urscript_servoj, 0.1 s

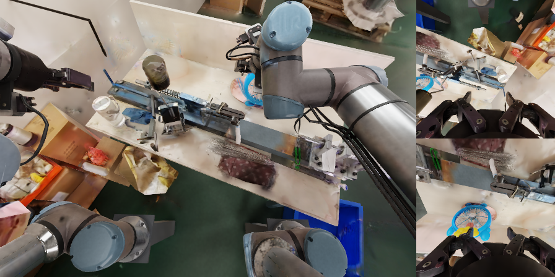R joints 96 -97 112 -136 -97 13, 536 -149 304, 52 -8 -85, 15 99 0, 87. L joints 71 -125 112 -103 -82 -16, 379 358 405, 46 0 -89, 0 100 0, 88. Camera 80 0 752, 42 2 -91, 3 -100 -1
servoj([1.6751, -1.6851, 1.9598, -2.3747, -1.7008, 0.2319]) # right
rq_move(1) # right
servoj([1.2409, -2.1851, 1.9618, -1.7938, -1.4250, -0.2874]) # left
rq_move(0) # left

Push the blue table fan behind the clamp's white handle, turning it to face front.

halt
